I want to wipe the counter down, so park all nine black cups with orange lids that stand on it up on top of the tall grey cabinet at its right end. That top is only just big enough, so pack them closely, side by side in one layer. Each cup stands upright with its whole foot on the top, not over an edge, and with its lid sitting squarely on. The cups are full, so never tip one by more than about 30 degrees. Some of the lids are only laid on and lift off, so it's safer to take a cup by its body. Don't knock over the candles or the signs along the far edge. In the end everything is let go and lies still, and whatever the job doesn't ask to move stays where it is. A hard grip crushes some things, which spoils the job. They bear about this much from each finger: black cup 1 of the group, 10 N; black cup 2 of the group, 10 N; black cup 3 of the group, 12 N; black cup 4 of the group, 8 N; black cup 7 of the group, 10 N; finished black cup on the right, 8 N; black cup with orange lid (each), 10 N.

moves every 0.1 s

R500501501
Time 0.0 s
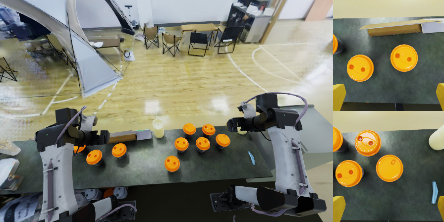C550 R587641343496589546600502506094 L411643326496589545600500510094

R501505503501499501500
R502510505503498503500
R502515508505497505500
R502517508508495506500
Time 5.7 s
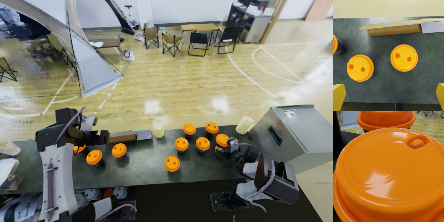C550 R586702349462539584591500541094 L411643326496589545600500510094

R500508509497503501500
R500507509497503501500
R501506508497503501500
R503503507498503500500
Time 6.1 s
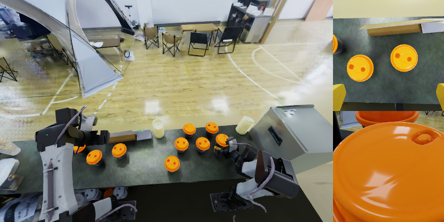C550 R585704350462539584591502540094 L411643326496589545600500510094

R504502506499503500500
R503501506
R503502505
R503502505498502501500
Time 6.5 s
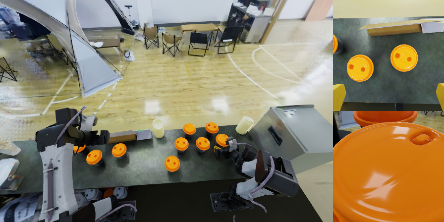C550 R586704350463540584592502540094 L411643326496589545600500510094

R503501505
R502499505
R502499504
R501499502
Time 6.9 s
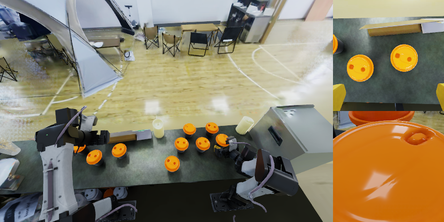C550 R586704351464540584592502538094 L411643326496589545600500510094

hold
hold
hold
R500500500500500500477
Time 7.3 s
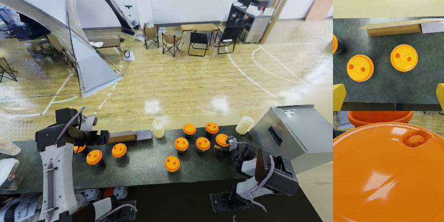C550 R586704351464540584592502538088 L411643326496589545600500510094

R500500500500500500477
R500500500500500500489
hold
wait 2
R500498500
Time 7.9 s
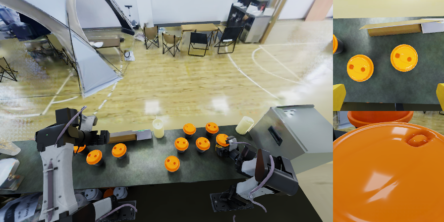C550 R586704351464540584592502538072 L411643326496589545600500510094

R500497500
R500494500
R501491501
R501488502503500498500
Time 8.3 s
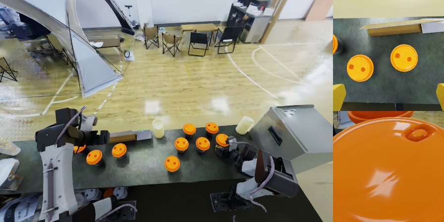C550 R586705351464542583592504538072 L411643326496589545600500510094

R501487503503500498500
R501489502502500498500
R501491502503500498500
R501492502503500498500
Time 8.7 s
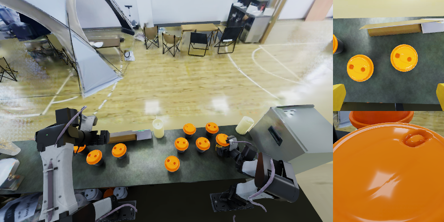C550 R586703351464542583592504538072 L411643326496589545600500510094

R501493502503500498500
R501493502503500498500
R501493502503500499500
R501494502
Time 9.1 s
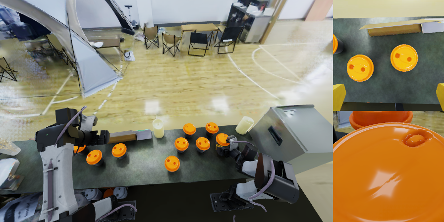C550 R586702351464541584592503538072 L411643326496589545600500510094

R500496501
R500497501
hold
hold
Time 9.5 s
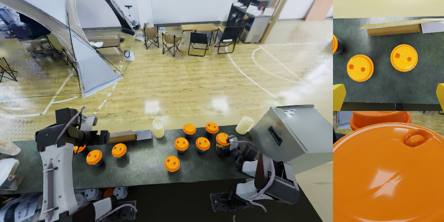C550 R586702351465540584593502538072 L411643326496589545600500510094

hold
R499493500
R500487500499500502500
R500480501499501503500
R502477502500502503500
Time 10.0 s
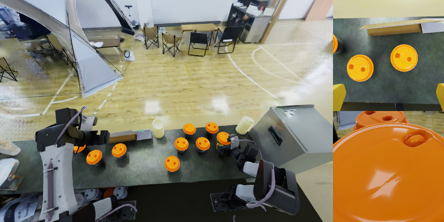C550 R586697351464541584593504537072 L411643326496589545600500510094

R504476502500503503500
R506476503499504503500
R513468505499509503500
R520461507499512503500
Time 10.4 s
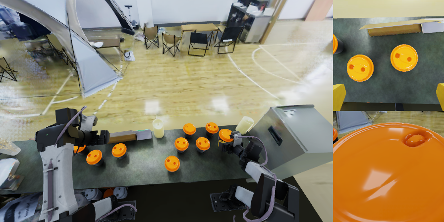C550 R587688352466541585594508533072 L411643326496589545600500510094

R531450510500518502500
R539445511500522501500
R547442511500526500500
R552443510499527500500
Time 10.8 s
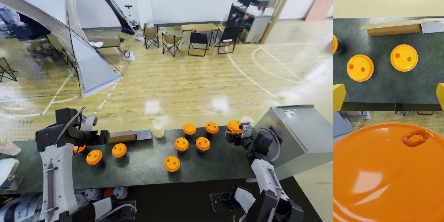C550 R596669356482540590598509516072 L411643326496589545600500510094

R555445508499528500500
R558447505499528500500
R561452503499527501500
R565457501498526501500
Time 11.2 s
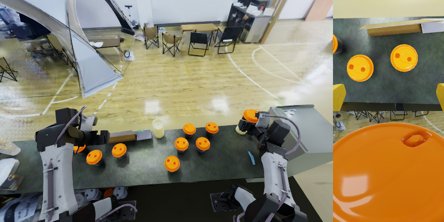C550 R612649359505538592599509491072 L411643326496589545600500510094

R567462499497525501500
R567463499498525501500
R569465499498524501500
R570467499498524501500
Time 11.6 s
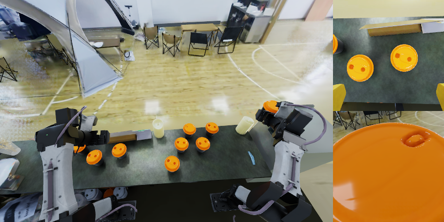C550 R632634361526539588594509468071 L411643326496589545600500510094

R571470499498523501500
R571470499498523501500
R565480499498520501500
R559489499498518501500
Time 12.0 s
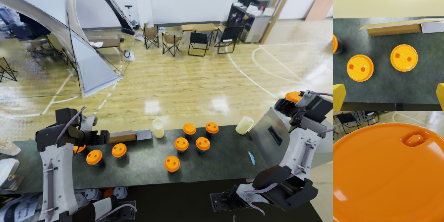C550 R652622363544538582586509450071 L411643326496589545600500510094

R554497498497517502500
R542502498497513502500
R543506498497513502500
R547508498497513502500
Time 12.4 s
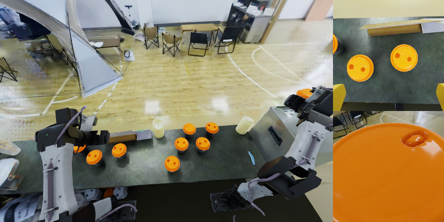C550 R664619365552538576580509440071 L411643326496589545600500510094

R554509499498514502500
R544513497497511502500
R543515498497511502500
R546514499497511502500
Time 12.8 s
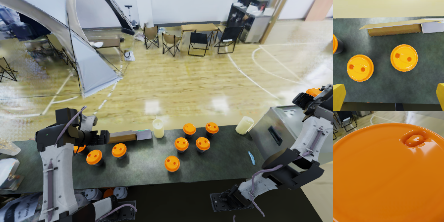C550 R676619367559538571574509433071 L411643326496589545600500510094

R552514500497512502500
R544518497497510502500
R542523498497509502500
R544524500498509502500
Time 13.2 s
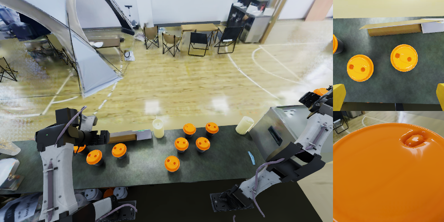C550 R688622369564539566569509428071 L411643326496589545600500510094

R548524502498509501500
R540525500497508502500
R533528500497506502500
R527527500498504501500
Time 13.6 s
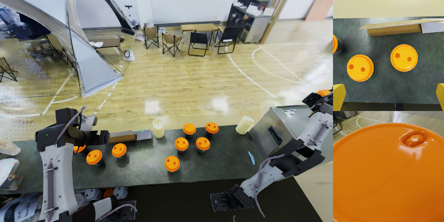C550 R697627371567540563566509425071 L411643326496589545600500510094

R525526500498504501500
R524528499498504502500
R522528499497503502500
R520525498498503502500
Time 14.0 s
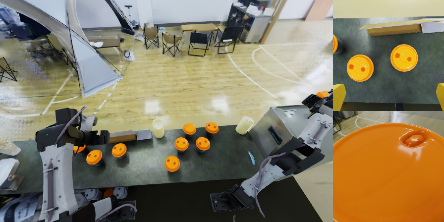C550 R701631373567540563565509425071 L411643326496589545600500510094

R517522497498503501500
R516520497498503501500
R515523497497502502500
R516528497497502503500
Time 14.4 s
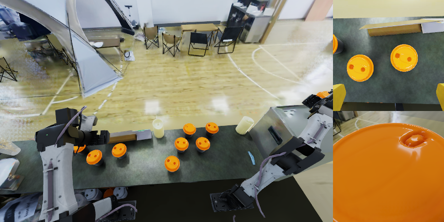C550 R703632374568538563565509424071 L411643326496589545600500510094

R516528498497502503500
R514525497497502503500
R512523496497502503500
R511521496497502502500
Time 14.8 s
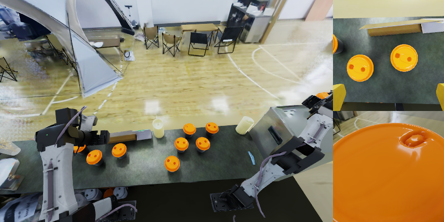C550 R704633374568538563565509424071 L411643326496589545600500510094

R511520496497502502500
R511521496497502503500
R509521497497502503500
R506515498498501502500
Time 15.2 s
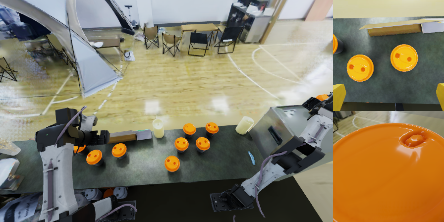C550 R706637373568540561564509423071 L411643326496589545600500510094

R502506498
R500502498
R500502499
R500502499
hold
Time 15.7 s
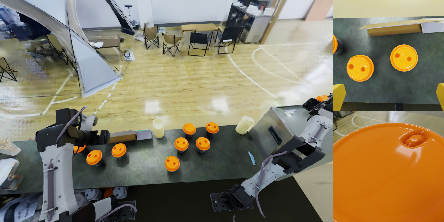C550 R707638373568541561563509423071 L411643326496589545600500510094

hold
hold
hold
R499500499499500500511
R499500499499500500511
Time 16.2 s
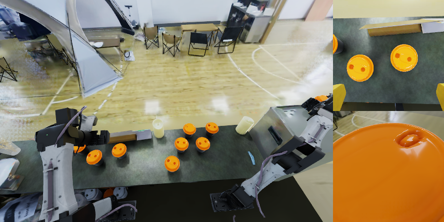C550 R707639373568541561563509423079 L411643326496589545600500510094

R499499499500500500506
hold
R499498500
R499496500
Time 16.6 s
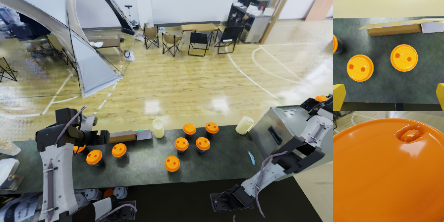C550 R707639373568542561563509423082 L411643326496589545600500510094

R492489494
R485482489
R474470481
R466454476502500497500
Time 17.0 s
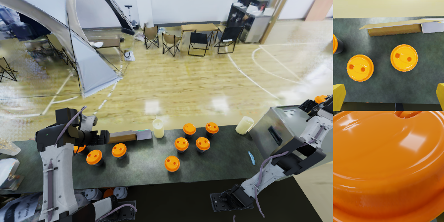C550 R703640370566545560563509423082 L411643326496589545600500510094

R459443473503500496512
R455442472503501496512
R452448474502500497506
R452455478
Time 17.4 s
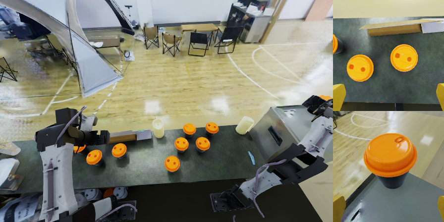C550 R690623359568543559562508422093 L411643326496589545600500510094

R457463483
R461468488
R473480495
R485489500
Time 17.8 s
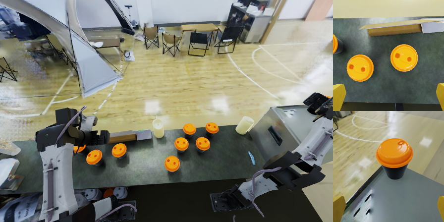C550 R680613354569541560563507422093 L411643326496589545600500510094

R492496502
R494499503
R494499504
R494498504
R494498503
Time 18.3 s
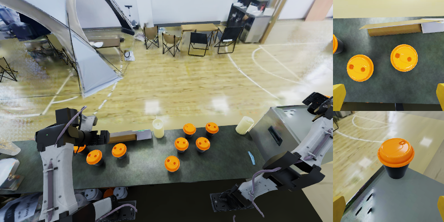C550 R679614354569541560563508423093 L411643326496589545600500510094

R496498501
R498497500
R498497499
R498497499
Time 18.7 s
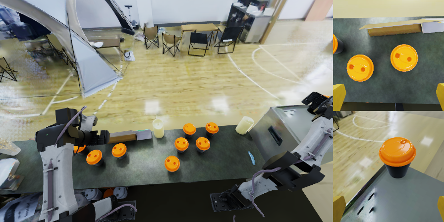C550 R679613355568541560563508423093 L411643326496589545600500510094

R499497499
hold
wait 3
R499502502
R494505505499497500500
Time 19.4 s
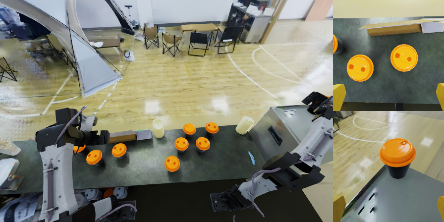C550 R678613355568541560563508423093 L411643326496589545600500510094

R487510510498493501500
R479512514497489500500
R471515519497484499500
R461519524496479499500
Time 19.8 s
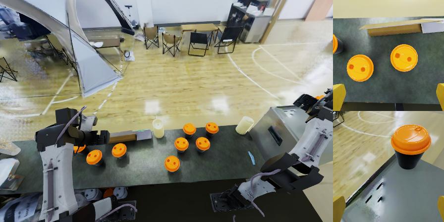C550 R671619358562545564569507428093 L411643326496589545600500510094

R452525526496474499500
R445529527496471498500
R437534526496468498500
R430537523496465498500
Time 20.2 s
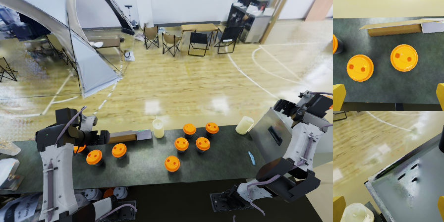C550 R653631364543549576586504449093 L411643326496589545600500510094

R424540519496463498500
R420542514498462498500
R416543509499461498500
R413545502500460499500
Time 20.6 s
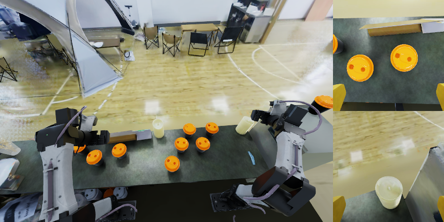C550 R628646366514553584598503482093 L411643326496589545600500510094

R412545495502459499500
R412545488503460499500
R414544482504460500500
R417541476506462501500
